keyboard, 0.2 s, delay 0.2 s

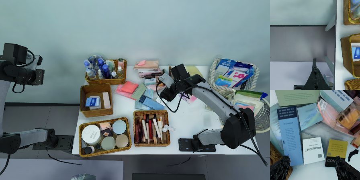R 183 827 417, -35 90 25, 63 3 77, 66. L -428 662 396, 0 92 40, 100 0 -1, 0. Camera 950, 1 89 46, 100 -2 0

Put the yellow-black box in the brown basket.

R> d10 f20 w10 i2 j1
